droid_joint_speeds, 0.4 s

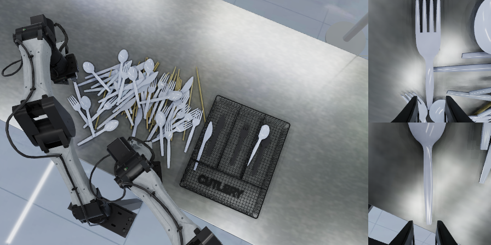R joints 67 121 99 -68 0 34, 162 142 59, 0 0 -100, 53 -85 0, 22. L joints 41 138 127 -85 0 -4, 335 517 60, -8 -8 -99, 70 -71 0, 25. Camera 166 18 1002, 21 10 -97, 43 -90 0

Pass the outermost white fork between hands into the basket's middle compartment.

[0.00, 0.02, -0.08, 0.10, 0.00, 0.00, 0.77, 0.00, 0.00, 0.00, 0.00, 0.00, 0.00, 0.75]
